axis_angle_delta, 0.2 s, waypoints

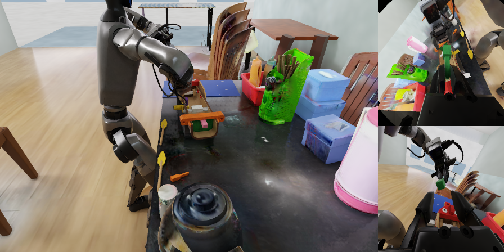R 170 -11 236, 15 98 9, 94 -17 31, 33. L 190 65 239, -4 -92 -40, -71 31 -63, 9. Camera -124 -886 519, 33 78 -54, 92 -39 0

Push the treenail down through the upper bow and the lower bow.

right position: -0.6 0.2 0.4; rotation: 0.47 -0.88 0.05 10.3; gripper: 3.4
left position: -0.6 0.1 0.3; rotation: -0.55 0.83 0.13 12.1; gripper: 0.0
